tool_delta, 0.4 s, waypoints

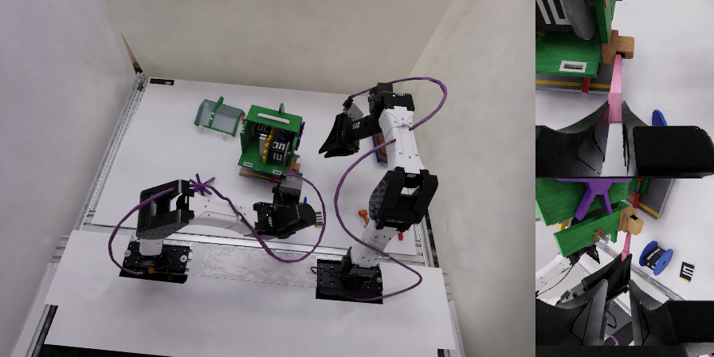R 186 698 464, -70 70 14, 70 71 -8, 27. L 82 804 388, 20 27 94, 98 -1 -21, 14. Camera 922, 2 88 47, 100 -2 0

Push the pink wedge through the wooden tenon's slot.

R500500500500500500501 L498501499499499500486
